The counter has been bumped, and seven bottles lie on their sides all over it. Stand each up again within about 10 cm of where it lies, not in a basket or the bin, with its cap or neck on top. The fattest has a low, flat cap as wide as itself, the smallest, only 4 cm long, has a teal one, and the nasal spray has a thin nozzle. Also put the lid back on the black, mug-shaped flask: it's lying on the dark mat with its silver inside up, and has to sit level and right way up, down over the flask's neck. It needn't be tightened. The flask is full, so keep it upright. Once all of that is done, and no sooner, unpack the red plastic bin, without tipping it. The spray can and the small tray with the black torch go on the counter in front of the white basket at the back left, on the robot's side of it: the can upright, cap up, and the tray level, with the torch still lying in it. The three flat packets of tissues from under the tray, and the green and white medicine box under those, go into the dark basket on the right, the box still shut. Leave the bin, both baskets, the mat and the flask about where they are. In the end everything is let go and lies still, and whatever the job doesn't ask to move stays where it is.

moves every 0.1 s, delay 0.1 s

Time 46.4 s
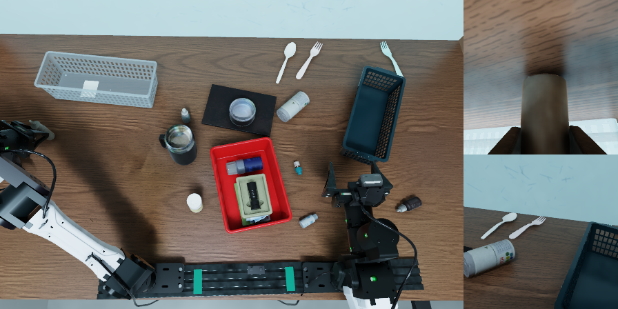C570 R574675314501504600599490500093 L367713347532576557413500549026

L500509498
L500509498
L500509498
L500508498
L501508498
L501507498
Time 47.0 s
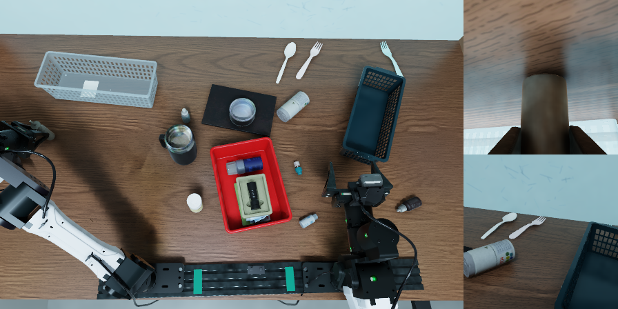C570 R574675314501504600599490500093 L367714347533575557413500549026

L500506498
R519504498494512505460 L497489500501500502525
R537508496488524510460 L494472503503500504525
R555512490484536513480 L492461498504502505515
R566515485483544515500 L489450494505503507500
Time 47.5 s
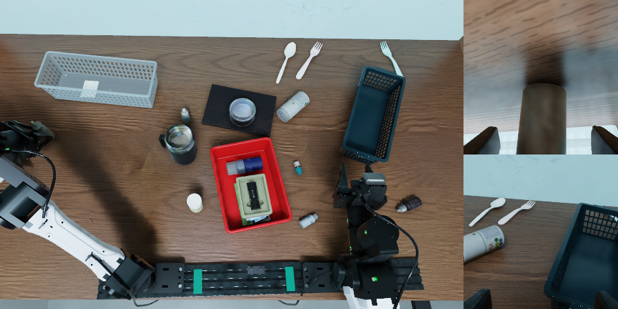C570 R579678313511514598599493490053 L367714346533576556413502549049

R571521477483551515500 L483445489507506514500
R572524471482555514500 L479442485507508519500
R568524469482555512500 L482444481510514530500
R564522468483554511500 L484446481513520539500
